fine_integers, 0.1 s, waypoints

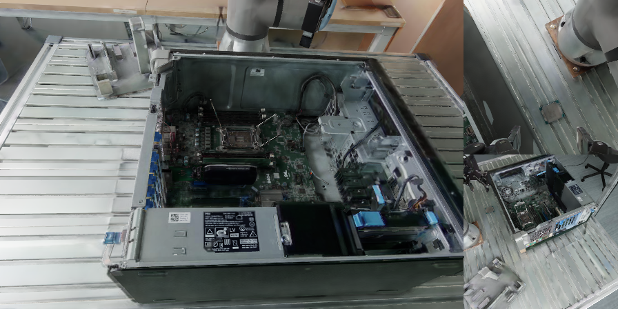R 178 109 180, -2 -2 -100, -88 48 1, 64. Camera 753 -122 494, -62 10 -78, 6 99 8
17828,10852,17991,15881,-26829,56,6430

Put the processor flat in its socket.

17249,11753,16891,16830,-26316,108,6436
